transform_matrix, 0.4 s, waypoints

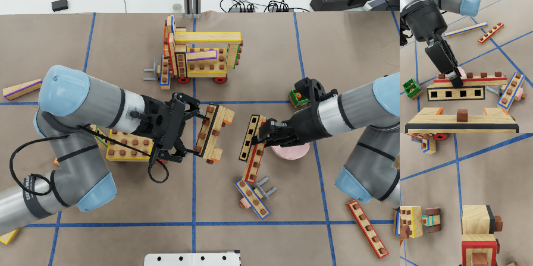R 395 -181 173, -2 63 -77, -8 -77 -63, 32. L 388 -29 244, -1 -71 -70, -90 31 -31, 78. Camera 186 -21 805, 35 -1 -94, -2 -100 0
right matrix: 0.996 -0.083 -0.025 0.395 -0.049 -0.774 0.632 -0.181 -0.072 -0.628 -0.775 0.173; gripper: 0.032
left matrix: -0.441 -0.898 -0.007 0.388 -0.626 0.313 -0.715 -0.029 0.644 -0.310 -0.700 0.244; gripper: 0.078

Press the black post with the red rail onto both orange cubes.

right matrix: 1.000 -0.015 0.016 0.386 -0.022 -0.706 0.708 -0.127 0.001 -0.708 -0.706 0.186; gripper: 0.000
left matrix: -0.442 -0.897 -0.002 0.388 -0.626 0.310 -0.715 -0.028 0.642 -0.315 -0.699 0.244; gripper: 0.038
